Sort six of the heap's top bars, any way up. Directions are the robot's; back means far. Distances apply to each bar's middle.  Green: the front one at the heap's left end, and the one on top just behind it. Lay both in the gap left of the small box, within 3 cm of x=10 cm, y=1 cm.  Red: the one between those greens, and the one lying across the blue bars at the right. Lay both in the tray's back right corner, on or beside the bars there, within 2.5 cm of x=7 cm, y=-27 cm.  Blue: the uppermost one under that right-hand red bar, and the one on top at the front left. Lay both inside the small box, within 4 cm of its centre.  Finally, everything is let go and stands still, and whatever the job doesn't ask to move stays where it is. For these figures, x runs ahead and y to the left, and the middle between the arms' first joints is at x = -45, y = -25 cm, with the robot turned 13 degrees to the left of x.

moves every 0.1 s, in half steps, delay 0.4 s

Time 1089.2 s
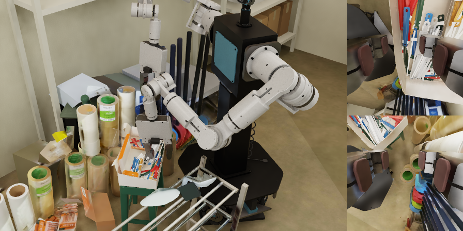C535 R472779697491599490429500570071e469655786 L487827632510597523402506517080e540746561

L505500498
L504502499e506510507
L503504499e508512507
L504502501
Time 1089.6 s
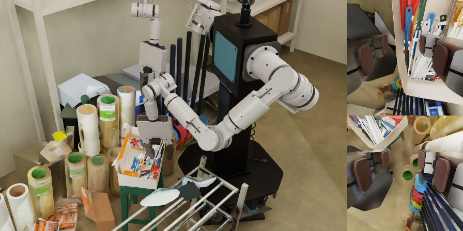C535 R472779697491599490429500570070e469655786 L488827632510597523402506517080e540747561

hold
hold
hold
hold
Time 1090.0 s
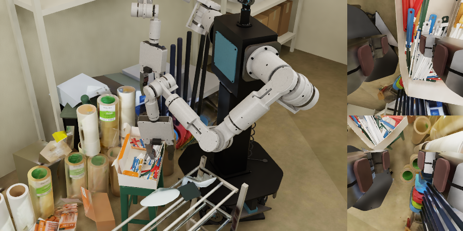C535 R472779697491599490429500570070e469655786 L489828631510597523402506517080e541748561

hold
hold
hold
hold
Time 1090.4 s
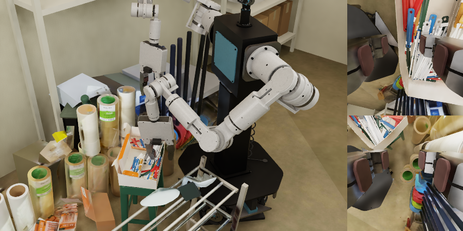C535 R472779697491599490429500570071e469655786 L489828631510597523402506517080e542748561

hold
hold
hold
hold
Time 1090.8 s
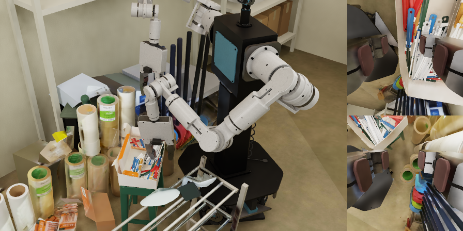C535 R472779697491599490429500570070e469655786 L489828631510597523402506517080e542748561

hold
hold
hold
hold
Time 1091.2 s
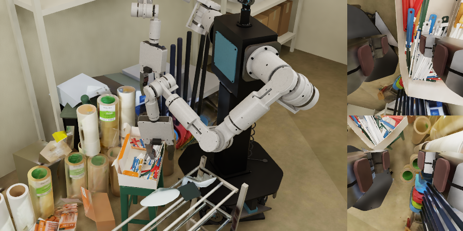C535 R472779697491599490429500570070e469655786 L489828631510597523402506517080e542748561

hold
hold
hold
hold
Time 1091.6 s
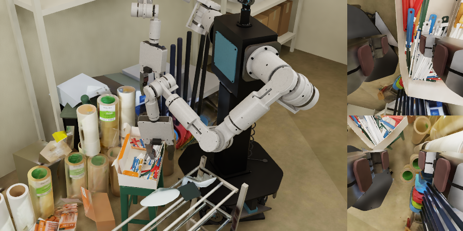C535 R472779697491599490429500570071e469655786 L489828631510597523402506517080e542748561

hold
hold
hold
hold
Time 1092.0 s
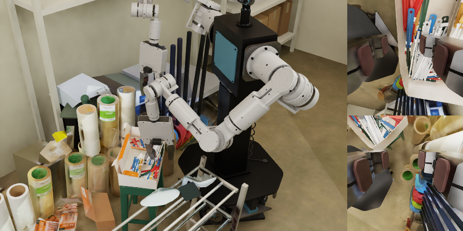C535 R472779697491599490429500570070e469655786 L489828631510597523402506517080e542748561

hold
hold
hold
hold
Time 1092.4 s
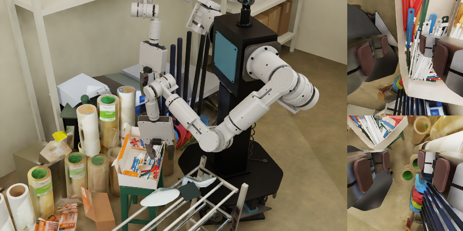C535 R472779697491599490429500570070e469655786 L489828631510597523402506517080e542748561

hold
hold
hold
hold
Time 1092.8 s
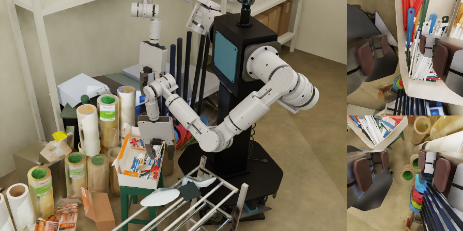C535 R472779697491599490429500570071e469655786 L489828631510597523402506517080e542748561

hold
hold
hold
hold
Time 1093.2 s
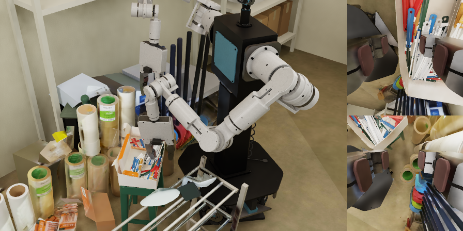C535 R472779697491599490429500570070e469655786 L489828631510597523402506517080e542748561

hold
hold
hold
hold
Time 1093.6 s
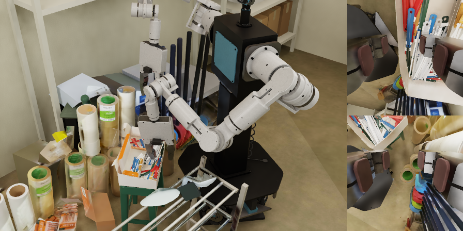C535 R472779697491599490429500570070e469655786 L489828631510597523402506517080e542748561

hold
hold
hold
hold
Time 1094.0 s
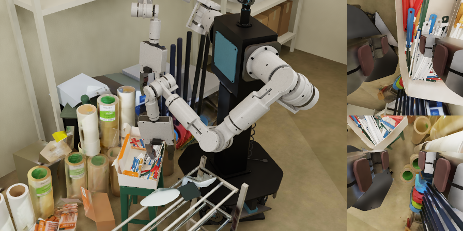C535 R472779697491599490429500570071e469655786 L489828631510597523402506517080e542748561

hold
hold
hold
hold
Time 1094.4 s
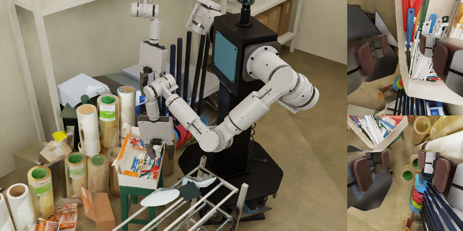C535 R472779697491599490429500570070e469655786 L489828631510597523402506517080e542748561

hold
hold
hold
hold
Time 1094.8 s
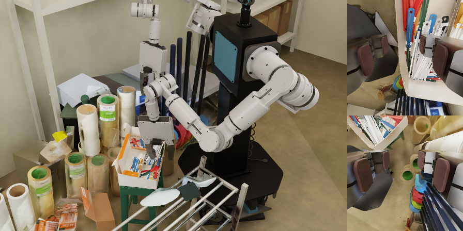C535 R472779697491599490429500570070e469655786 L489828631510597523402506517080e542748561

hold
hold
hold
hold
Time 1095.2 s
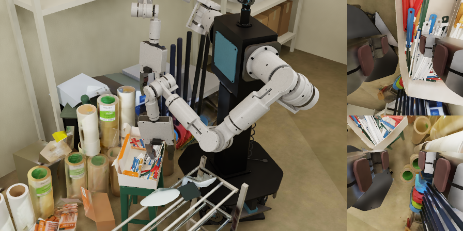C535 R472779697491599490429500570071e469655786 L489828631510597523402506517080e542748561

hold
hold
L500494500
L500488500
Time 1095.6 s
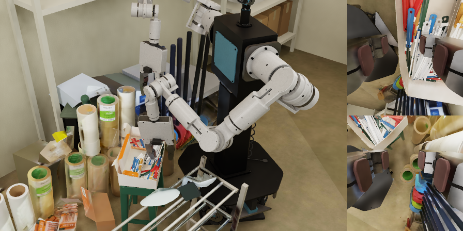C535 R472779697491599490429500570070e469655786 L489828631510597523402506517080e542748561

L491488490
L483490483
L477496475
L475502470
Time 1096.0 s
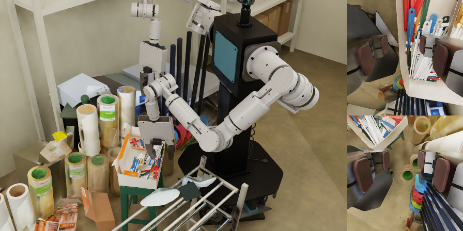C535 R472779697491599490429500570070e469655786 L490828631510597523402506518080e541748561

L483502481
L496500494
hold
hold
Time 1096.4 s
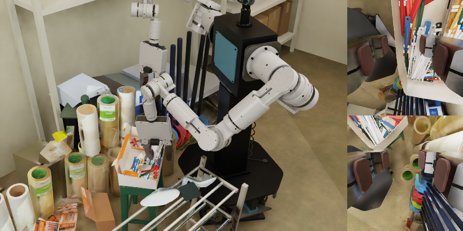C535 R472779697491599490429500570071e469655786 L486826627510597523402506518080e540746560

hold
hold
L500502500
L500504500
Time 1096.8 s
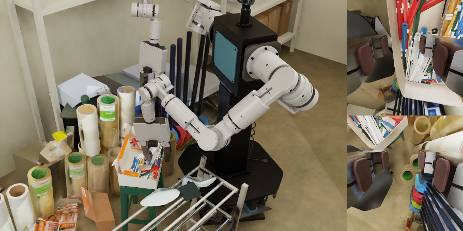C535 R472779697491599490429500570070e469655786 L485826626510597523402506518080e540745560

L500504500
L500504500
L501504498
L501504498
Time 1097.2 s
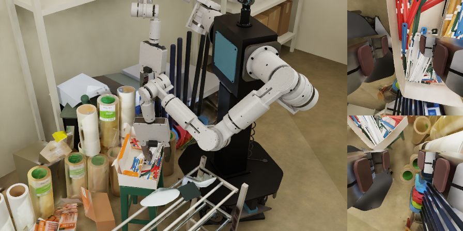C535 R472779697491599490429500570070e469655786 L485826626510597523402506518080e540745560

L500504500
L500506500
L500506500
hold
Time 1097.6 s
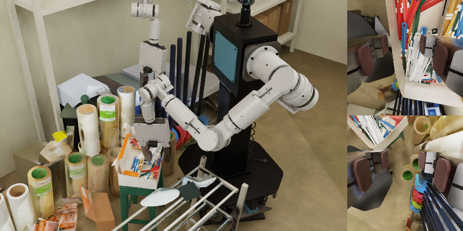C535 R472779697491599490429500570071e469655786 L485827626510597523402506518080e540746559

L500504500
L500504500
L502504501
L500504500
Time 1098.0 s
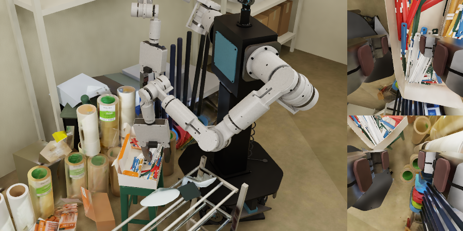C535 R472779697491599490429500570070e469655786 L485827626510597523402506517080e540746559

L500500500
L500500500
L500498500
hold
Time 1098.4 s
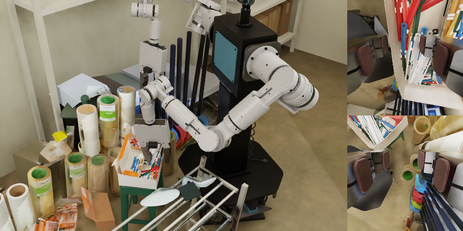C535 R472779697491599490429500570070e469655786 L485828626510597523402506517080e540746559

L500496500
L502494501
hold
hold
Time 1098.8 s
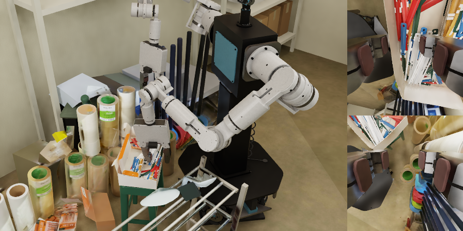C535 R472779697491599490429500570071e469655786 L485828626510597523402506518080e540746559

L501500498
L503500499
L504500499
L504502499
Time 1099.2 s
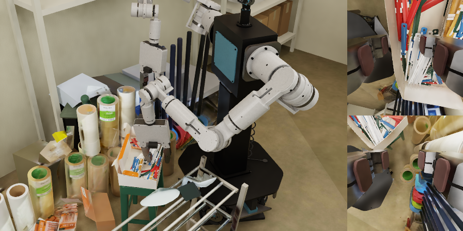C535 R472779697491599490429500570070e469655786 L485828626510597523402506518080e540746559

L503504499
L503502497
L505500498
L505500498
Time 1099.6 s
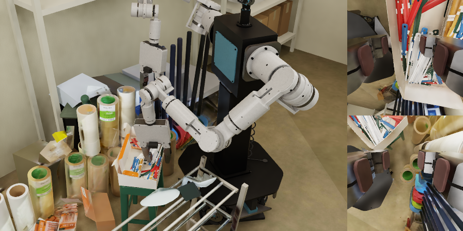C535 R472779697491599490429500570070e469655786 L485828626510597523402506517080e541746559

L504500499
L504500499
hold
L500502500
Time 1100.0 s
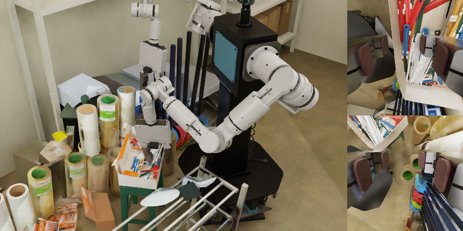C535 R472779697491599490429500570071e469655786 L486828625510597523402506517080e541747558

L500504500
L500504500
L500500500
hold
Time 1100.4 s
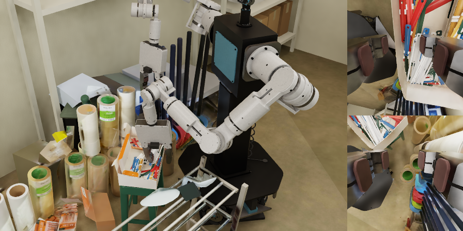C535 R472779697491599490429500570070e469655786 L487828625510597523402506517080e542748558

hold
hold
hold
hold
